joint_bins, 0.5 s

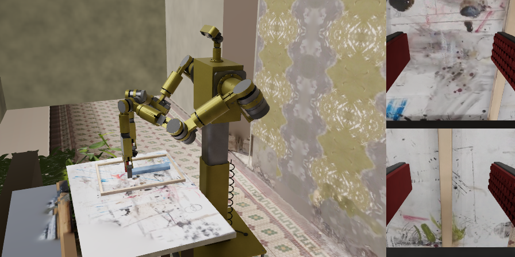R joints -51 99 -147 83 30 -111 -117, 450 -149 48, 0 0 -100, 3 -100 0, 62. L joints -142 -105 151 -59 -37 100 118, 510 122 62, 0 3 -100, -4 100 3, 64. Torso joints 248. Base. Camera 673 1676 859, -29 -89 -34, -95 31 0

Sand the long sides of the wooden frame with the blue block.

128 128 128 128 128 128 128 198 156 97 164 83 133 148 59 201 128 128 128 128
